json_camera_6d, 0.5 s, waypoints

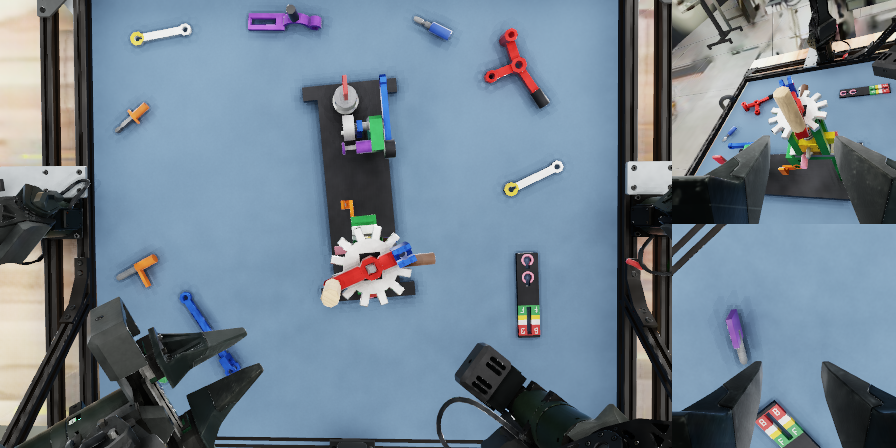R 233 230 594, -4 10 99, -78 -62 3, 35. L -86 119 386, 83 -42 37, 28 88 39, 38. Camera 697, -3 2 -100
{"right": {"position": [0.233, 0.230, 0.594], "rotation": [-0.619, 0.779, -0.099, -0.785, -0.619, 0.028], "gripper": 0.035}, "left": {"position": [-0.086, 0.119, 0.386], "rotation": [0.490, 0.217, -0.844, 0.277, 0.880, 0.387], "gripper": 0.038}}

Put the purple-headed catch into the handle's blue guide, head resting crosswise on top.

{"right": {"position": [0.285, 0.246, 0.635], "rotation": [-0.521, 0.853, -0.024, -0.854, -0.521, 0.018], "gripper": 0.035}, "left": {"position": [-0.086, 0.119, 0.386], "rotation": [0.492, 0.218, -0.843, 0.275, 0.880, 0.388], "gripper": 0.039}}
